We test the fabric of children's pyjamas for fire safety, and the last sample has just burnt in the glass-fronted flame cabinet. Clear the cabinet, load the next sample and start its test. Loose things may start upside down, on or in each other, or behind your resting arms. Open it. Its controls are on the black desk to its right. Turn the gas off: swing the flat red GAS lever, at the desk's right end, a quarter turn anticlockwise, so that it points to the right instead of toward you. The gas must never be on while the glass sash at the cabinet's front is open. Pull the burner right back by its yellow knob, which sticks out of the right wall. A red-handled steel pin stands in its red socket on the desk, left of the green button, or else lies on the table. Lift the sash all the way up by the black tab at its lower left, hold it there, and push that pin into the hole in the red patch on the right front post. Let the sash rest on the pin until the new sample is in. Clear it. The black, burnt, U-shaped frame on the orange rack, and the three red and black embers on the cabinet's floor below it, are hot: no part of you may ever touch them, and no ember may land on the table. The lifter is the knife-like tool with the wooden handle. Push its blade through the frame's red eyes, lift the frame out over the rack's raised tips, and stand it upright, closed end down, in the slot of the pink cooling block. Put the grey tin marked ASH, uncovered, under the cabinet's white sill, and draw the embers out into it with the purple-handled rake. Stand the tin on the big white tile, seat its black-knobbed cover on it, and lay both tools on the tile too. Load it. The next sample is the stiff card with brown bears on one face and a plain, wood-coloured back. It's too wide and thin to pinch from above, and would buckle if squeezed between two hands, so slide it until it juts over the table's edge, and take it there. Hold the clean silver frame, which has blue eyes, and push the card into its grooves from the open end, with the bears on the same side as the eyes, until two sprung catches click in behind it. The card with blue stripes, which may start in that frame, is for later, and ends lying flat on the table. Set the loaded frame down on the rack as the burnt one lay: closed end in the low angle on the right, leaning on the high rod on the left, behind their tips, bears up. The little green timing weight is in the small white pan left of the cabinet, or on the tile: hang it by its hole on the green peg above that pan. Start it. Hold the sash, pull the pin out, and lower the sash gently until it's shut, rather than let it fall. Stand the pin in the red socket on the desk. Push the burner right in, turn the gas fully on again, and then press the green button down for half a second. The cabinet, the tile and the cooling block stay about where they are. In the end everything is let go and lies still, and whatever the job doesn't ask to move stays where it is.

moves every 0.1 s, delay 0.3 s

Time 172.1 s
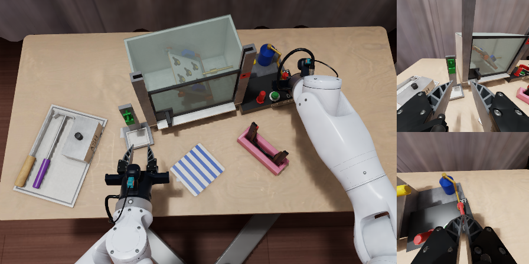C571 R564726359501582558600500497000e590672248 L465706307497538593600500504035e411687191

R492516496
R496519497
R499513497e502495502
R500506498e504494503
R504499501
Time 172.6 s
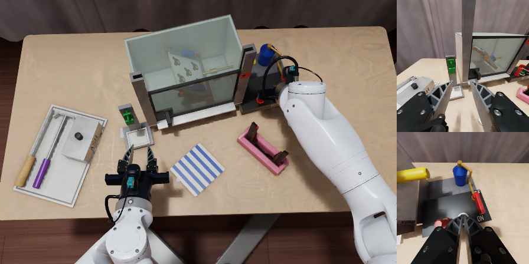C571 R556730354499584554600500502000e590671248 L465706307497538593600500504035e411687191

R503499501
hold
hold
hold
hold
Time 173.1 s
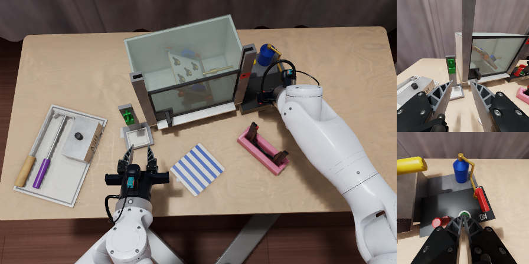C571 R556732353499585553600500502000e591670249 L465706307497538593600500504035e411687191

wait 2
R501504500
R502509500
R502511499
R500512498
R498508498e500497503
R498506497e501496503
R499502498
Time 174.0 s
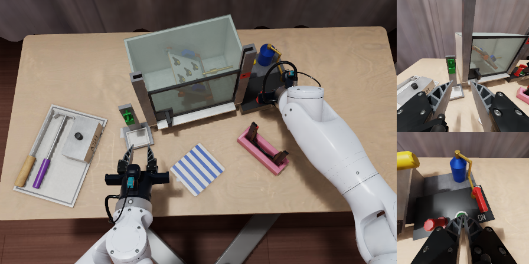C571 R557735354499584554600500502000e591670249 L465706307497538593600500504035e411687191

R500502498
R500503498
R500503498
R500503498
R500502498
R500502499
R500503499
R500505499
R500505499
R500504498
R500504498
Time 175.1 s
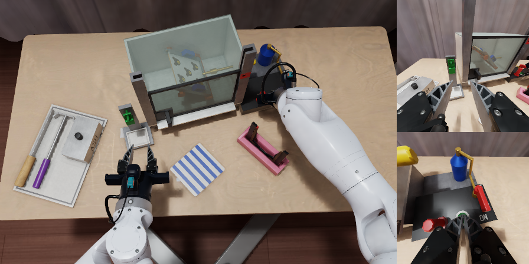C571 R556736354499584554600500502000e591669249 L465706307497538593600500504035e411687191

R500504498
R500504498
R500504498
R500504498
R500504498
R500504498
R500504498
R500504498
R500504498
R500504498
R500489498
R500474498
R504459500501500500514
R508452502503500500506
R524453500507500500515e528476488
R537458496509499500512e537472478
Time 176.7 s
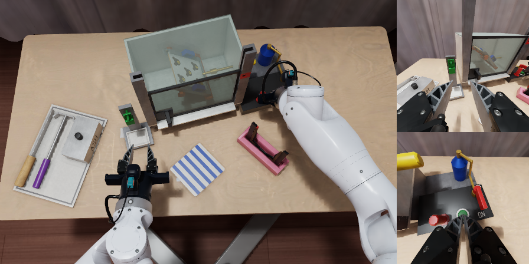C571 R557731352499586552600500502001e594667248 L465706307497538593600500504035e411687191

R550462492510499499526
R550462491510500499519
R542471491508500498518
R531476494507500499510
R516487497503500500505
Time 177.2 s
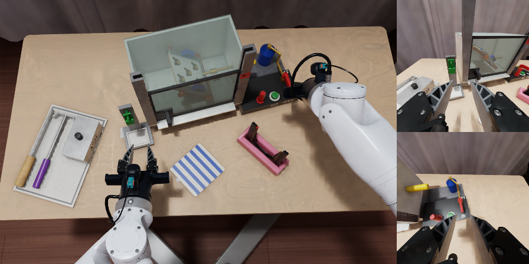C571 R570712350496579561600501504030e607658241 L465706307497538593600500504035e411687191

R507493500
R500495502
R500495503
R499495503
R499495503
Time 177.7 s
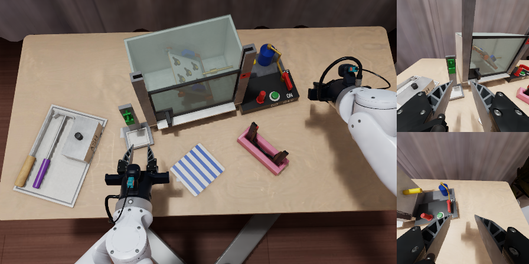C571 R581705348497575566600500505044e614652233 L465706307497538593600500504035e411687191

R499496502
R499497501
R499498501
hold
hold
hold
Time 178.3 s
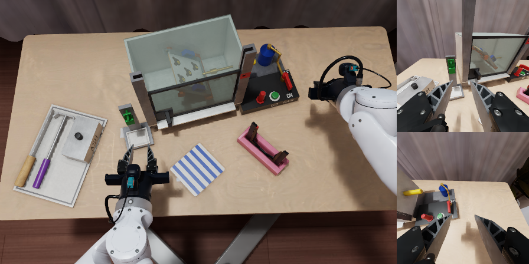C571 R581704348497575566600500505044e614652233 L465706307497538593600500504035e411687191

hold
hold
hold
hold
hold
